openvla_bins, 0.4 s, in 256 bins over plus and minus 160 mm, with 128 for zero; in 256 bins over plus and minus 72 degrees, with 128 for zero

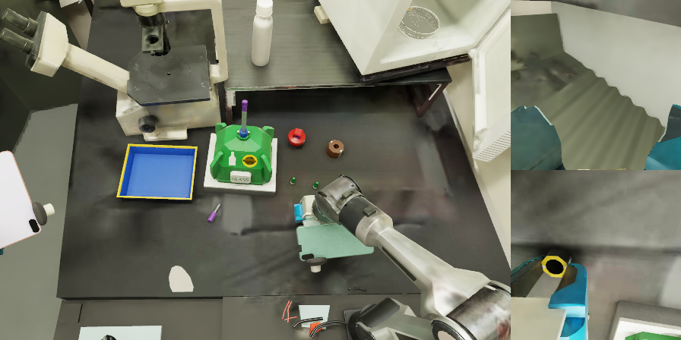R 137 120 868, -5 30 95, -100 5 -7, 26. L -530 81 690, -40 -3 92, 20 97 12, 25. Camera 846, 5 -45 -89

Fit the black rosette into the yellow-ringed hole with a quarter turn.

124 121 118 130 124 116 39 128 128 128 128 128 128 49
